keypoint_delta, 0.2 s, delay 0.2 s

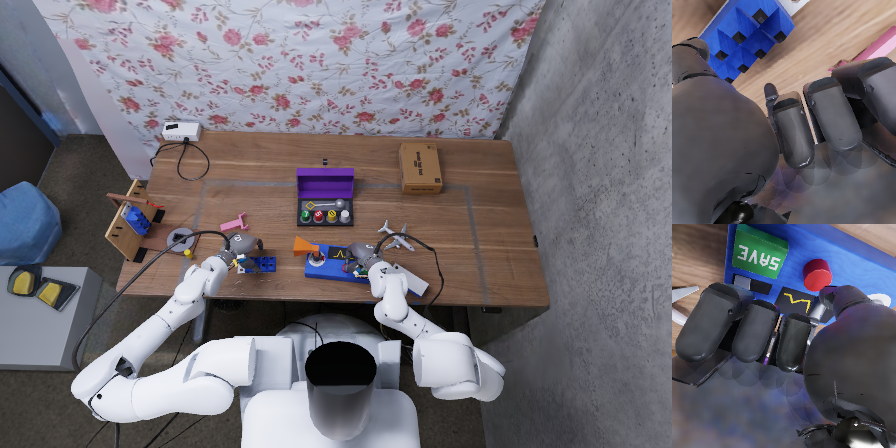R 58 1224 532, -30 95 -8, -27 -17 -95, 0, tips -48 -160 222, -51 -164 224, -21 -142 134, -1 -145 130, 17 -145 120. L -237 1248 558, 0 100 0, -4 0 100, 67, tips -85 130 216, -86 211 216, -35 150 115, -16 152 116, 7 158 113. Camera 1306, 2 87 49, 100 -2 0

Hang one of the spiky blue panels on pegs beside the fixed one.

R500500500i500501500m500500500r500500500l500500500 L499534498499500505499501496t500500500i500500500l500500500
